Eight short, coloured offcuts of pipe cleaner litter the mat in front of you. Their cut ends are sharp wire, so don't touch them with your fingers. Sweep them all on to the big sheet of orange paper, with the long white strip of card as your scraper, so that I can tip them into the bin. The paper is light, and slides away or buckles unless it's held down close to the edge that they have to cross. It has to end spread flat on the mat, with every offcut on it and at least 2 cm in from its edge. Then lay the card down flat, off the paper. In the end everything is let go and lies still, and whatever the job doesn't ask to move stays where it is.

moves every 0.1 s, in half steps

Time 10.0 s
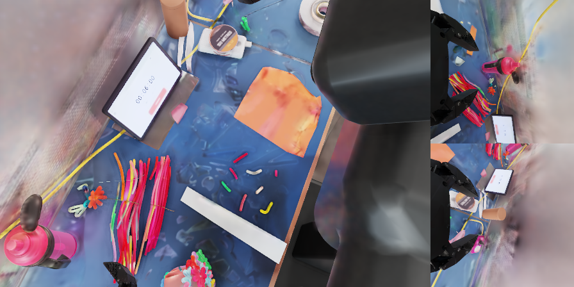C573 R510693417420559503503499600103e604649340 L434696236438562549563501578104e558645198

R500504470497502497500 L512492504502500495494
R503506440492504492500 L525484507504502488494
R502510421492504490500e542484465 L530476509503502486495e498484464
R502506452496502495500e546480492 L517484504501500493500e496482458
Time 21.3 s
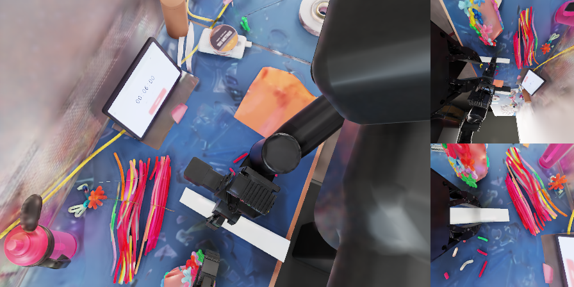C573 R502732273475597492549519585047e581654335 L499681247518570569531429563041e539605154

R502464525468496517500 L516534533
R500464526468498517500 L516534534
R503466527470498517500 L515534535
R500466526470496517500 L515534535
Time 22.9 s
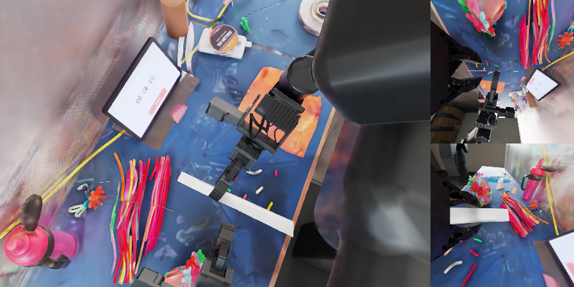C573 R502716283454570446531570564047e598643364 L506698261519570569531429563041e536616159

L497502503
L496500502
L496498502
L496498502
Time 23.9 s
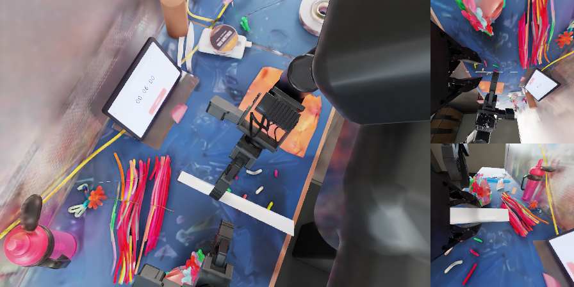C573 R502716283454570445532571563047e598642365 L507701263518570569532429563039e537618160

L525542544
L519538542502498499493
L515534537501498502493
L517528532500500500495
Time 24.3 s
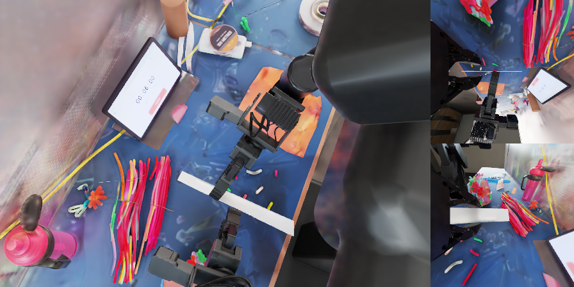C573 R502716283454570445532571563047e598642365 L511708271517570570532429563032e539625165

L513524527
L508520520
L505512513
L504512509500498500484
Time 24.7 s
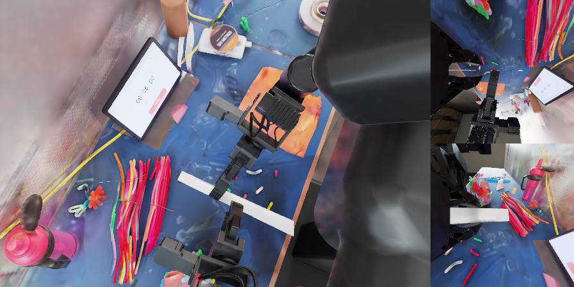C573 R502716283454570445532571563047e598642365 L512711274517570570531429563030e539629168

L506512508500498500484
L508512510500500500488
L506510508500502500495
L506510510
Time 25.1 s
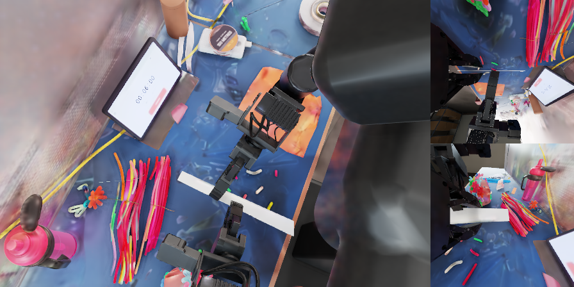C573 R502716283454570445532571563047e598642365 L513713276517570570532429563016e540630169

L506512510
L505508507
L503504503500500500484
L502502499500500500484
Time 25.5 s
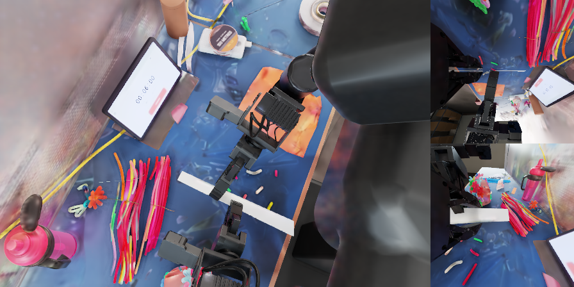C573 R502716283454570445532571563047e598642365 L513715277516570570532429563005e540631170

L504500500501500497491
L504500500
L504500500
hold
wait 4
